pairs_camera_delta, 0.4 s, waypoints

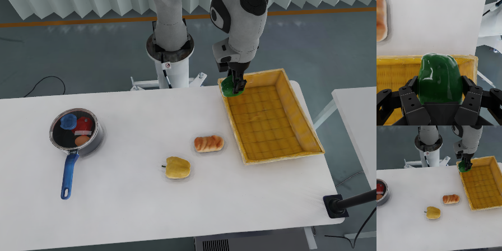R 166 -157 905, 0 46 89, -19 -87 45, 64. Camera 882, 0 -46 -89

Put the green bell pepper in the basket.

position x=+59 y=+9 z=+15 rotation rx=+0.4 ry=+0.4 rz=+1.8 grip=-39
